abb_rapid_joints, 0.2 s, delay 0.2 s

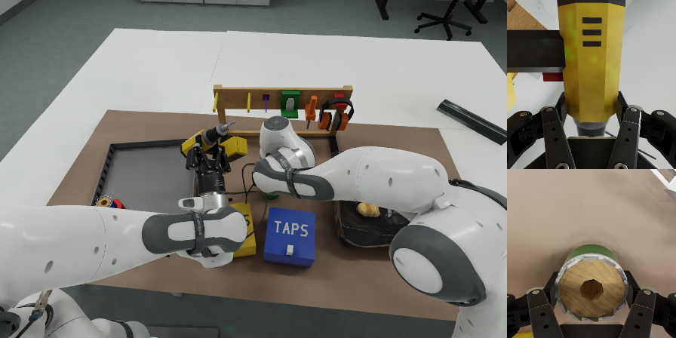R joints 26 29 12 -99 -8 128 38, 529 0 29, 1 -1 -100, 8 -100 1, 66. L joints -37 -8 -13 -153 125 91 72, 510 198 303, 92 23 33, -40 64 65, 55. Camera 17 7 866, 58 7 -81, 10 -100 -1
T_ROB_R: MoveAbsJ [25.5,29.4,12.3,-98.7,-7.9,127.6,38.5], vmax, fine, tool0;
T_ROB_R: g_MoveTo 65.9;
T_ROB_L: MoveAbsJ [-36.5,-8.4,-13.3,-152.7,124.7,91.2,72.1], vmax, fine, tool0;
T_ROB_L: g_MoveTo 55.3;

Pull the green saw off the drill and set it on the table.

T_ROB_R: g_MoveTo 87.6;
T_ROB_L: MoveAbsJ [-36.5,-8.4,-13.3,-152.8,124.7,91.2,72.1], vmax, fine, tool0;
T_ROB_L: g_MoveTo 14.5;
